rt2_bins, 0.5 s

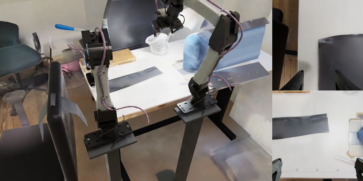R 276 -175 297, 43 0 -90, -1 -100 -1, 90. L 343 179 35, 36 2 -93, 2 -100 -1, 37. Camera -612 381 802, 69 -32 -65, -41 -91 0

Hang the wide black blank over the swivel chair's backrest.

0 128 128 128 128 128 128 0 126 126 119 128 128 128 148
